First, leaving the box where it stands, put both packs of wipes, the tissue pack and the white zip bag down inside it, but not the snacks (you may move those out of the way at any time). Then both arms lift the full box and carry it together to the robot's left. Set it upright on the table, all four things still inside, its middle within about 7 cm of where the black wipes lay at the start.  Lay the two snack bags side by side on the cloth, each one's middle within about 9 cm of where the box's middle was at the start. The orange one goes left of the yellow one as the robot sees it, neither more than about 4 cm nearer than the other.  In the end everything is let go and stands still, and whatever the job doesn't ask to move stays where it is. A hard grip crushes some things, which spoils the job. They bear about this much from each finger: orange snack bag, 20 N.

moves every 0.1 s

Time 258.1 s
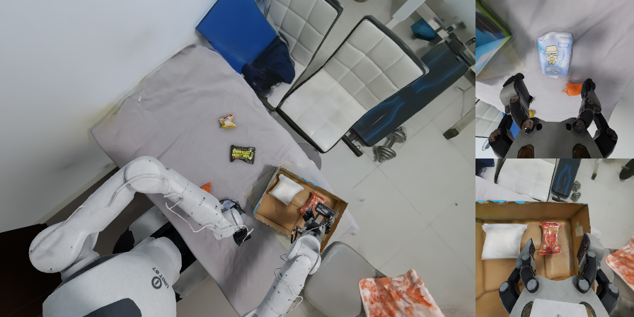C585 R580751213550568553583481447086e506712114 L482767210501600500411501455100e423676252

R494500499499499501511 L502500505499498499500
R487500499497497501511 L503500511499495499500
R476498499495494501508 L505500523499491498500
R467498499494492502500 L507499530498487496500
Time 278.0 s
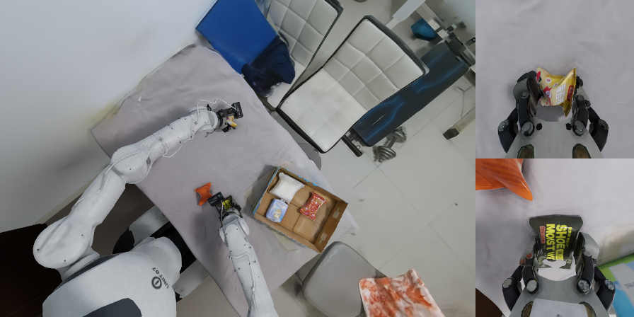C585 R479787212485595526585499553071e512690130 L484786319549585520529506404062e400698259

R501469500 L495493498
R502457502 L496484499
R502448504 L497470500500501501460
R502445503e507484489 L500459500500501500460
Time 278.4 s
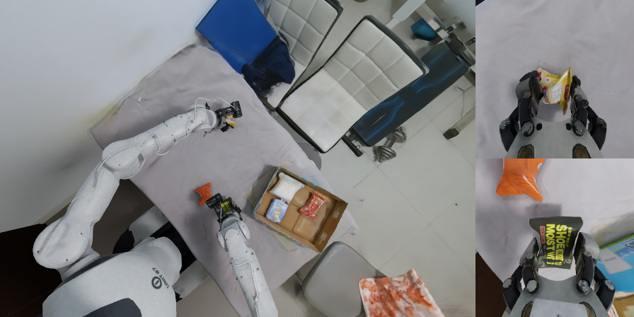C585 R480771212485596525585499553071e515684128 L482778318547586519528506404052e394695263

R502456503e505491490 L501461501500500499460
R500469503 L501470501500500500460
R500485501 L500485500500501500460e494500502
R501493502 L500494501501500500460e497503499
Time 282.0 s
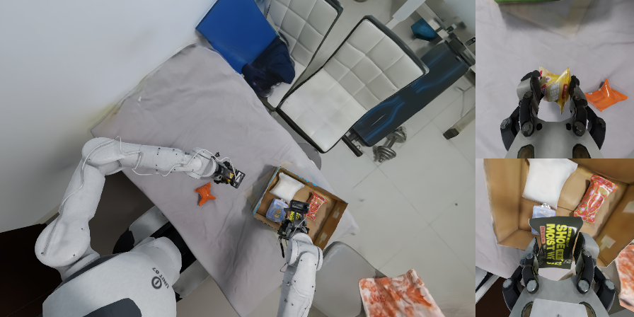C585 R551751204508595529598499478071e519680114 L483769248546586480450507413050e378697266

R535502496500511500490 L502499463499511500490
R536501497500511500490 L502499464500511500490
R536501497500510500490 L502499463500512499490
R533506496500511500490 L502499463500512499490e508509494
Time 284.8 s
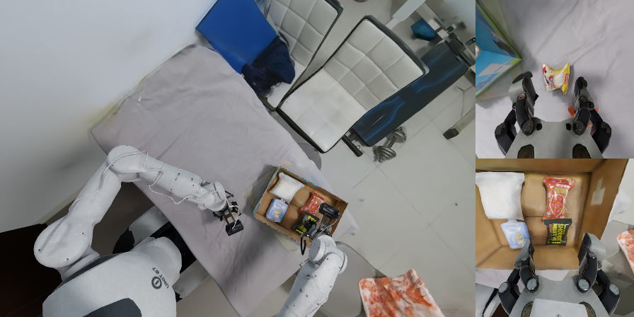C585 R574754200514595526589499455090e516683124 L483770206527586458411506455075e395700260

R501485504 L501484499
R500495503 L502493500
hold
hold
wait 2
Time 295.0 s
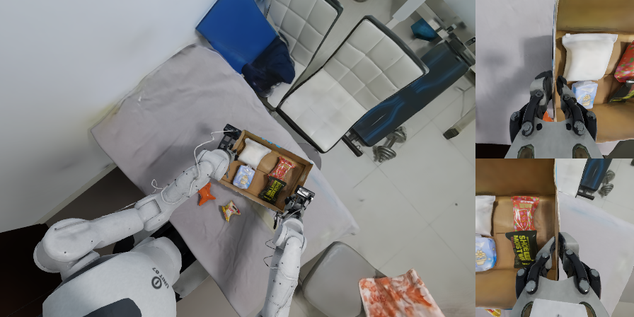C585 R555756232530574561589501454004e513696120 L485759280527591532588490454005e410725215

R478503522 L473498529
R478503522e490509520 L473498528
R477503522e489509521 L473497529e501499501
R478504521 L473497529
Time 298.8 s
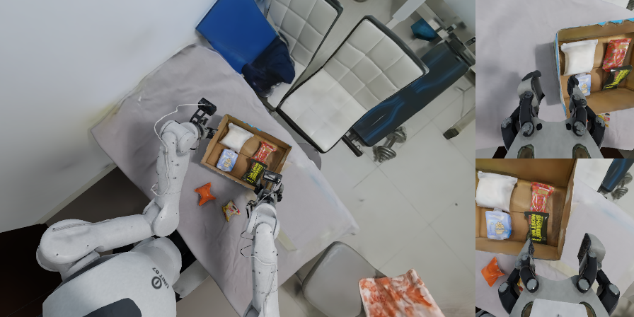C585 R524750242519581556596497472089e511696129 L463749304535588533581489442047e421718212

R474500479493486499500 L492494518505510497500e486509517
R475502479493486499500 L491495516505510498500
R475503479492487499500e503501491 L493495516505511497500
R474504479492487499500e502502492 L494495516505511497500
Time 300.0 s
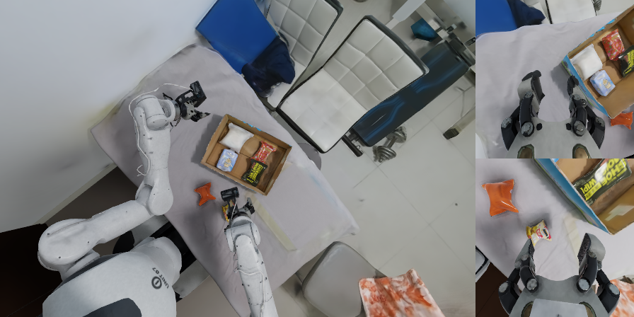C585 R493758218494595531595495532089e514694122 L458740322564572528544495410047e413717230

R486509488495492500500 L491502509502507502500
R487508490496493500500 L490508506502505504500e478505513
R487509489496493500500 L499502503501505500500e491500508
R485510489496492500500e501493505 L498498507502504499500
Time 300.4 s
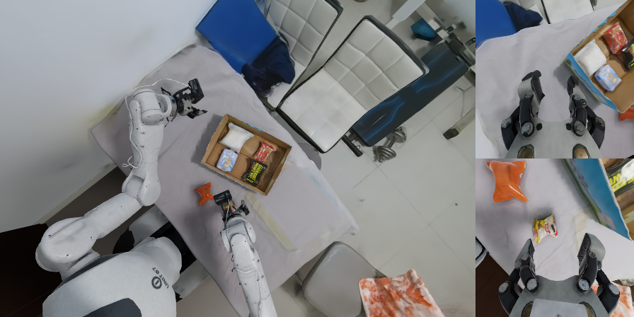C585 R487761213491597524591498542089e513694123 L455741325565572525537498407047e400721237

R489507492497495500500e502491505 L497499505502503499500
R493504494498496499500 L499500502501503499500e482502508
R493504495498496499500 L499500503e478503510
R493504495498496500500 L497502503501502501500
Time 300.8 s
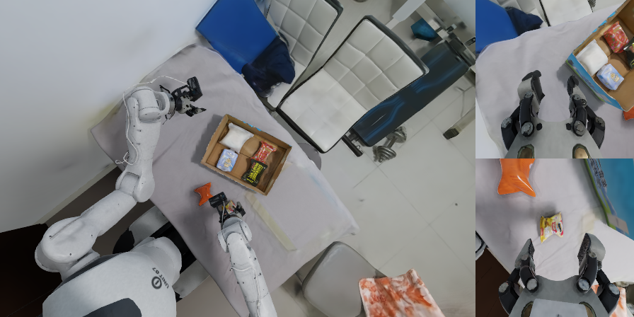C585 R484763211490597521588499548089e514692125 L455740327566571524535499406047e394722241

R494503496498496500500 L499502501
R495504496498497500500e501491505 L500500502e482500508
R495504495498497500500e502490505 L500499502500502500500e477500510
R497503496498497499500 L497502502
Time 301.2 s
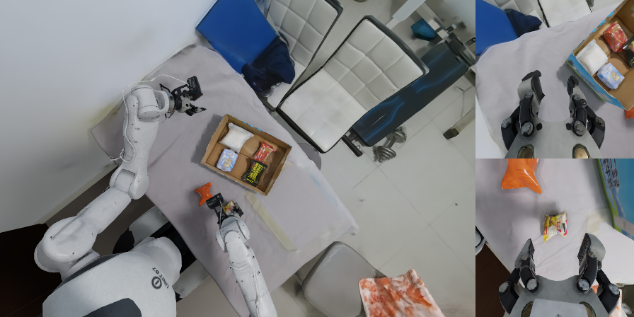C585 R481765209489598517586500552089e514690126 L455740327567571523533499405047e389722243

R497502498 L499502501
R498501499 Le489501503
Le489501503
L498502500
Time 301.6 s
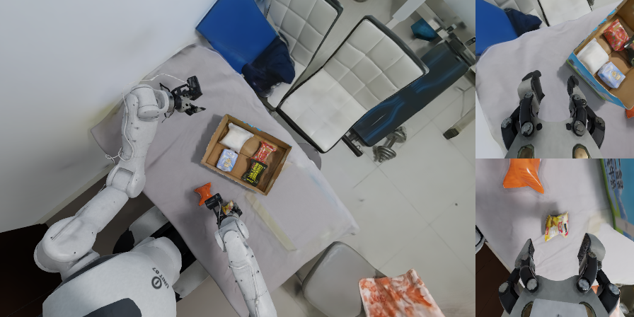C585 R481765209489598517585501553089e514690127 L454740327567571522532500405047e386721245

hold
hold
hold
hold
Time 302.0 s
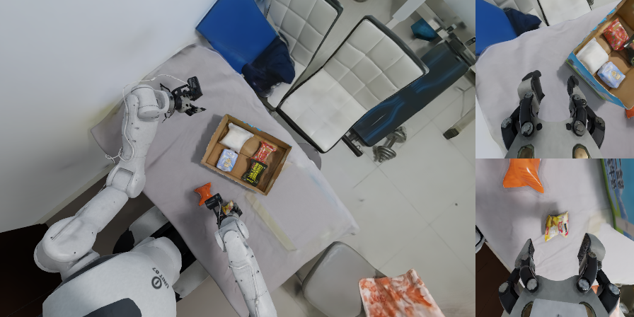C585 R481765209489598517585501553089e514690127 L454741327567571522532499405047e386721245

hold
hold
hold
R500504501
R500509503500501500500
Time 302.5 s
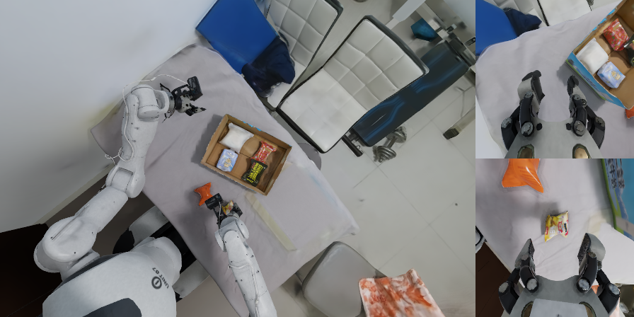C585 R481765209489598516585501553089e514690127 L454741327567571522532499405047e386721245

R500519505500502500500
R499527506
R499532503
R499532501
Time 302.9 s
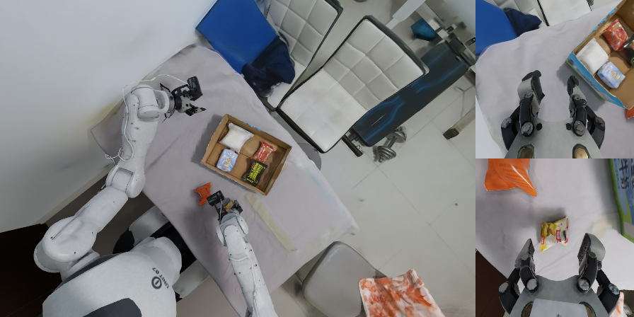C585 R481776211490598517586500551089e512694129 L454741327567571522532499405047e386721245

R499529500
R498525500
R498520500
R498518499
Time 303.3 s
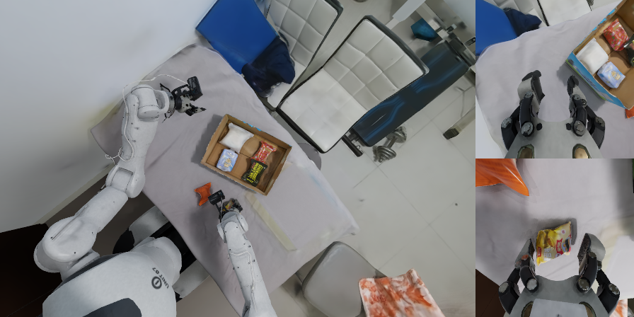C585 R481785211490598517586500551089e510698130 L454741327567571522532499405047e386721245

R499512500500501500460
R499507500500501501460
R499503501501500501460
R499503500500500500460
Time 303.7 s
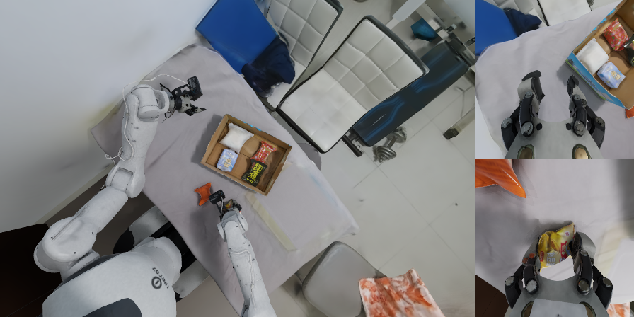C585 R481787212489598517586500551061e509699130 L454741327567571522532499405047e386721245

R499503498500500500460
R499503498500500500460
R499498498499500500460
R499492498
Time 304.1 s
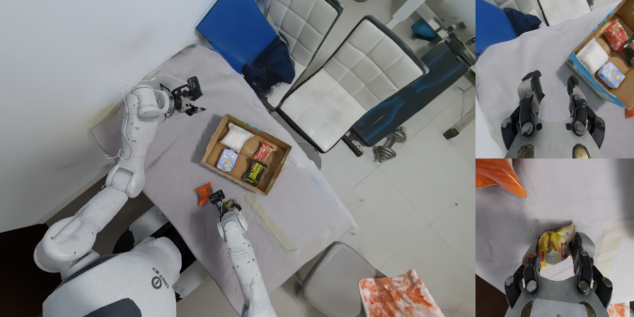C585 R481786211490598517586501551060e509699130 L454741327567571522532499405047e386721245

R500481499
R500471501
R501463503
R501460502e507489494
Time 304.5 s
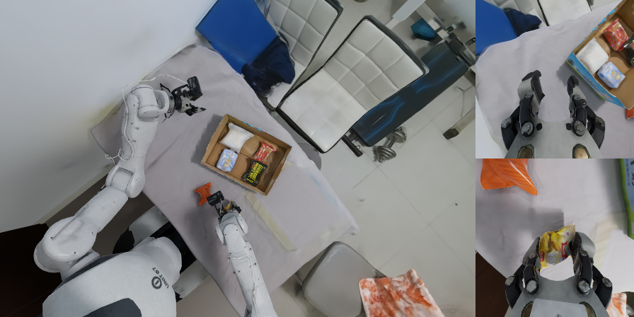C585 R481775210490598516586501551060e511695129 L454741327567571522532499405047e386721245

R501469503e505491495
R500479503
R500490501
R501495501
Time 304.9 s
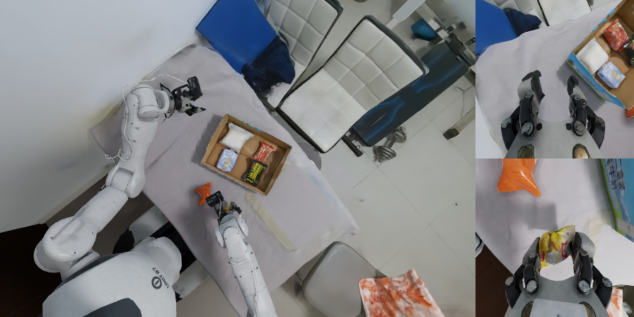C585 R481768211490598516586501551060e513692128 L454741327567571522532499405047e386721245

R500499501
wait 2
R506499500
R512500499
R524500498501502500490
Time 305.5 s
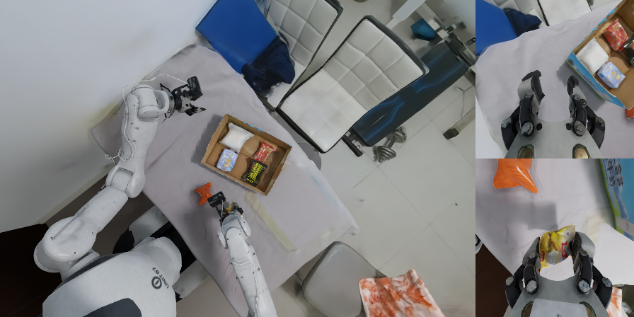C585 R483768210490598516586501551060e513692127 L454741327567571522532499405047e386721245

R532500497502503499490
R537499496501504499490
R536499496501504499490
R536499497501504499490
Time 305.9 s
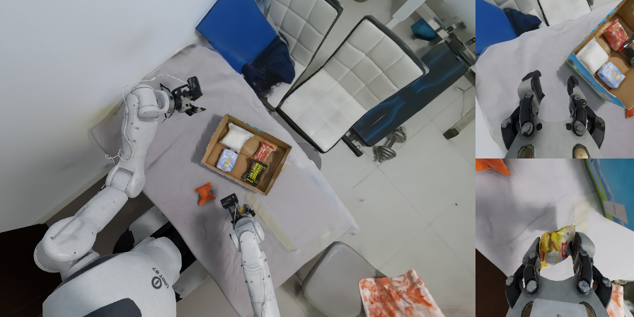C585 R497768208491598518588499547060e515690122 L454741327567571522532499405047e386721245

R536500496501503499490
R536500496501503499490
R536499496501503499490
R536499496501503500490
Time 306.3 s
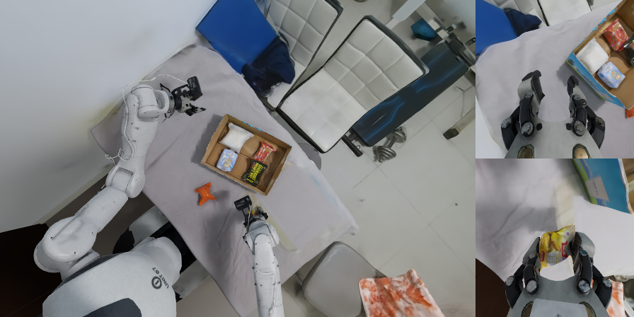C585 R511768206493598519590498544060e516689118 L454741327567571522532499405047e386721245

R537499497501503499490
R537500496501504499490
R536499496501504499490
R536500496501503499490
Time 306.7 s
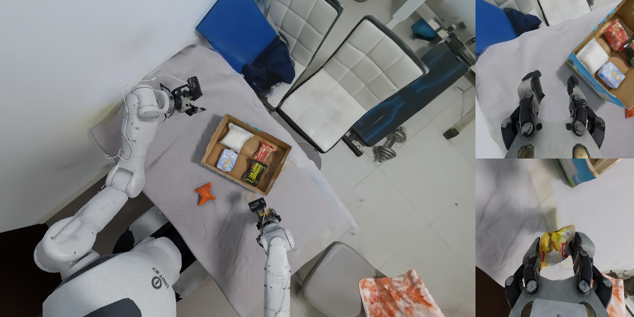C585 R523768204495598520591497540060e517688117 L454741327567571522532499405047e386721245

R536499496501503499490
R536499496501504499490
R537499496501504499490
R536500496501503499490
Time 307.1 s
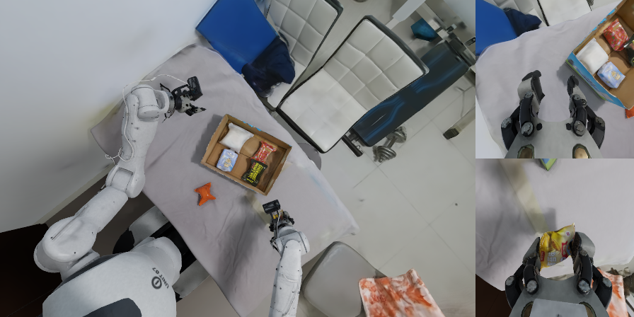C585 R539768202497598521593495536059e517687117 L454741327567571522532499405047e386721245

R536500496501503499490
R535501496501503499490
R535502496501503499490
R533508497501504500490
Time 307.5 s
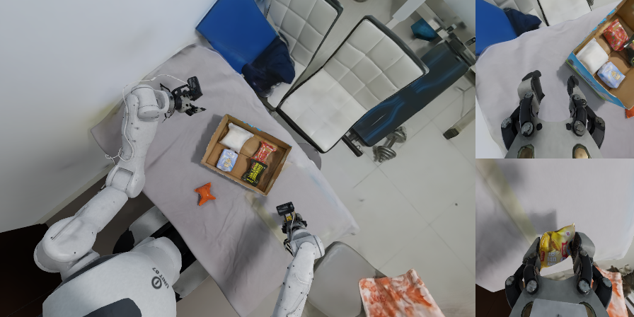C585 R553769200499597523594494533059e516687120 L454741327567571522532499405047e386721245

R532514497501504499490
R525523497500504499490
R519529496500504500490
R510530497
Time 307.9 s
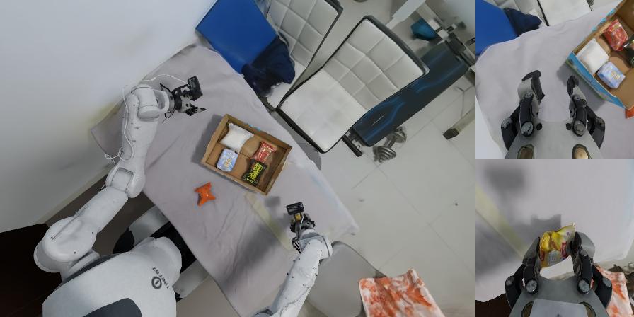C585 R563777199501597524596492528059e513691128 L454741327567571522532499405047e386721245

R506528497
R501522499
R499518499
R499510499500501500526
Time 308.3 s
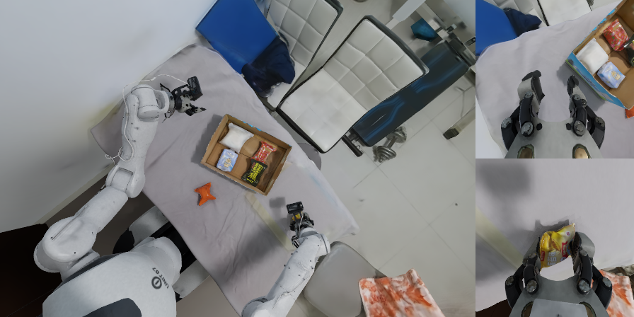C585 R564785199501597524596493527060e509695135 L454741327567571522532499405047e386721245

R499505499500500500526
R500501499500500500523
R500500499500500500506
R499493499
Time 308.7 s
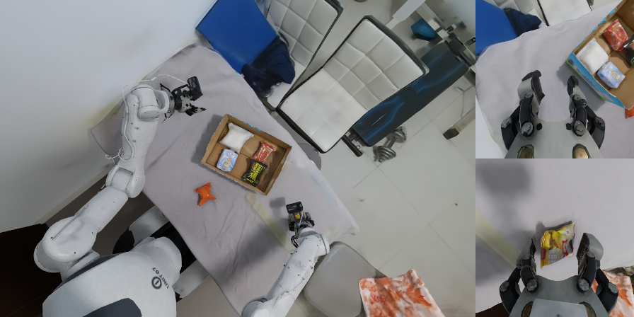C585 R563785199501597524596493527084e510694134 L454741327567571522532499405047e386721245

R500486499
R500471501
R498461501
R494452500504499496500
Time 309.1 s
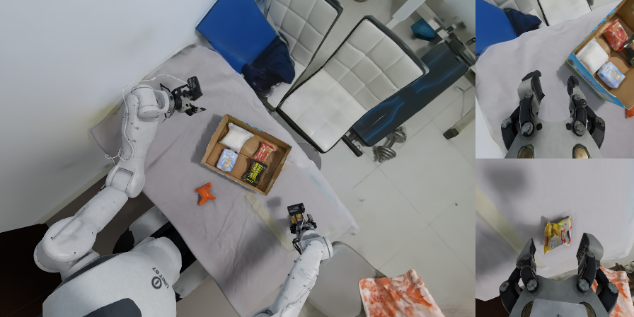C585 R563776198501597523596493526084e513690127 L454741327567571522532499405047e386721245

R491450498507499492500
R486450495508499491500
R484451495508499491500
R487463496506499493500
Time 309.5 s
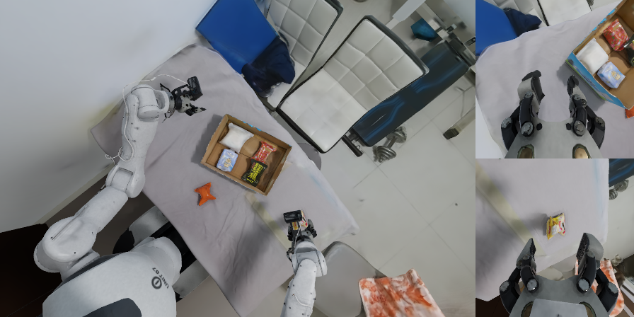C585 R558755196514593533594477524084e518683106 L454741327567571522532499405047e386721245

R491474498505499495500
R496488499502499497500
R499495499
hold
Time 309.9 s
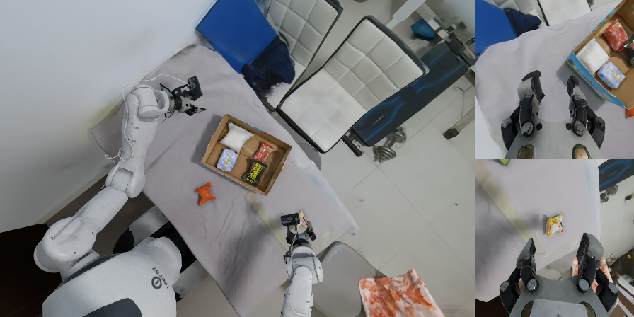C585 R556751196517592536593473525084e519681101 L454741327567571522532499405047e386721245

hold
hold
R493501506e500501503
R474505522501498501500e500504513
R445509543502496503500e499509527
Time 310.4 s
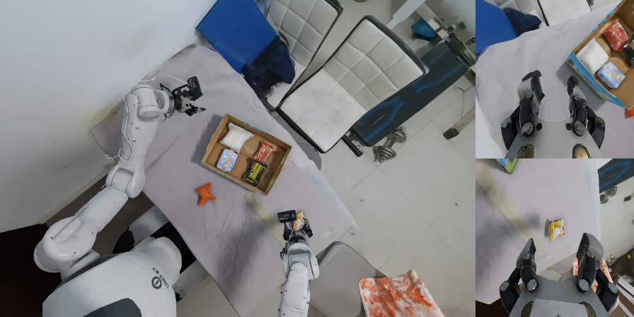C585 R551751202516591537593473524084e518682105 L454741327567571522532499405047e386721245

R415514557502494506500e496513539
R390514561501492508500e492516548
R372512556501491509500e487518553
R361508545501492510500e482520553
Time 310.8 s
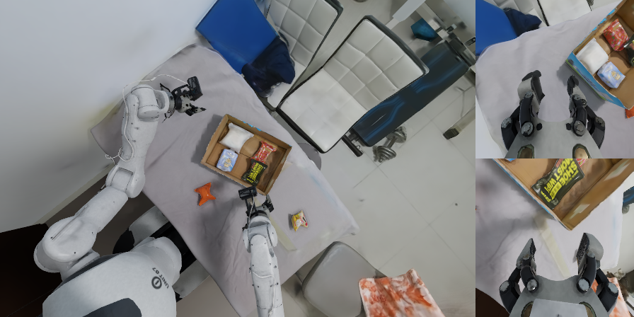C585 R508756225504592540593482531084e515688123 L454741327567571522532499405047e386721245

R359504530499492511500e477519551
R365499516498492511500e475517547
R384494505498493510500e475514539
R411493497498494508500e479511528
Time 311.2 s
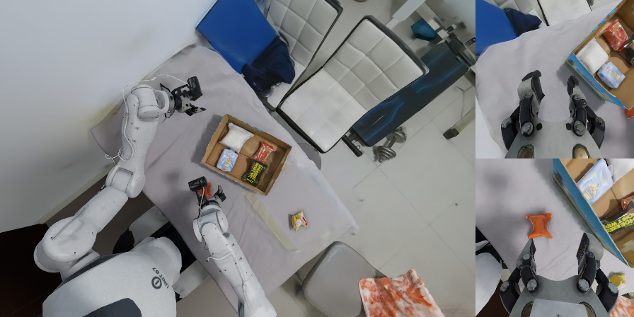C585 R460755231488592538592496539084e507694140 L454741327567571522532499405047e386721245

R446495496499496505500e487507516
R477498498e494503506
R494500499
hold
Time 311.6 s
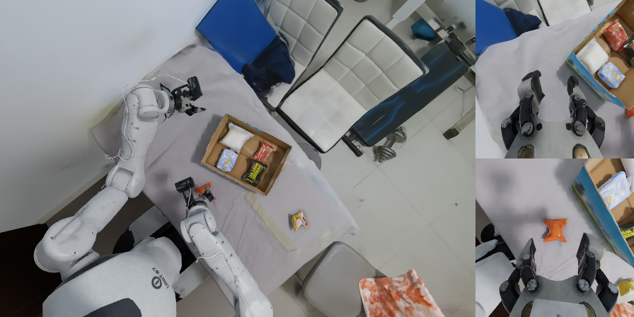C585 R450754231485592537591499541084e504695143 L454741327567571522532499405047e386721245

hold
hold
R499507500500501500517
R499512500500501500517
R499524500500501500511
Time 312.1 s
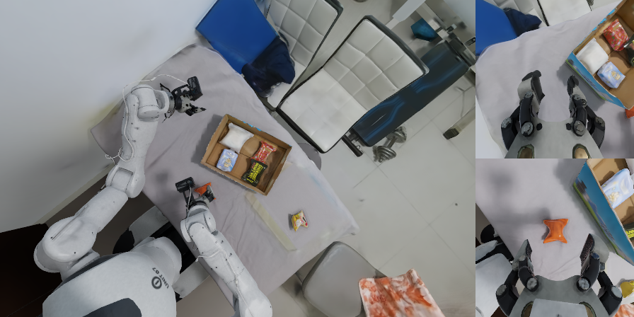C585 R450757231485592537591498540099e503697143 L454741327567571522532499405047e386721245

R499532501
R498537500
R498536500499501501500
R499536500
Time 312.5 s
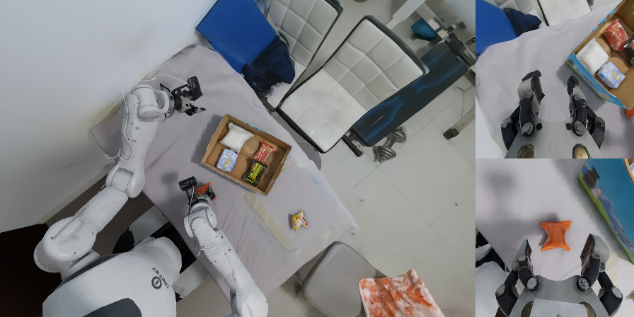C585 R450770232485591537592499539100e501702143 L454741327567571522532499405047e386721245

R500537499
R499534499
R499531499
R499525499
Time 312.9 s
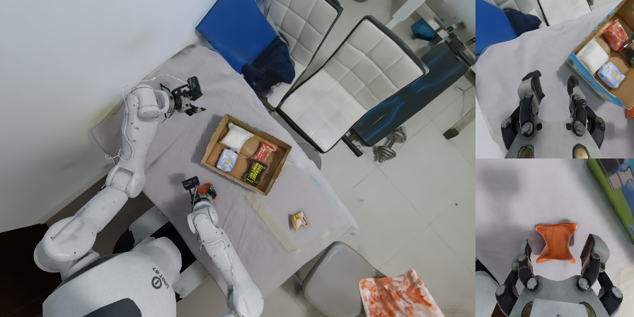C585 R450783232485592537592499539100e498707143 L454741327567571522532499405047e386721245

R500521499
R499513500500500500494
R499508500500500500494
R499503500500500500488
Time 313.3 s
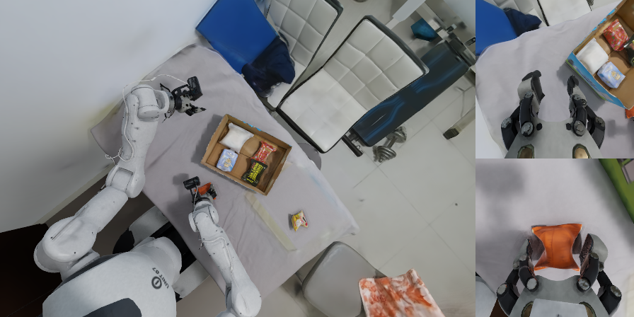C585 R450787231485592537592499539094e496709143 L454741327567571522532499405047e386721245

R500502500500500500488
R500501500500500500488
R500500500500500500488
R500500500500500500488
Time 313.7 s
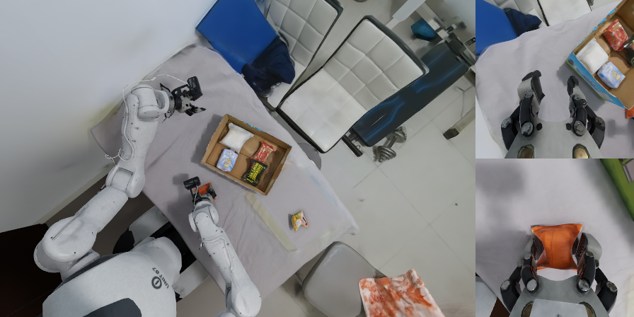C585 R450788231485592537592500539078e496709143 L454741327567571522532499405047e386721245

R500500500500500500488
R500500500500500500488
R500500500500500500488
R500500500500500500488
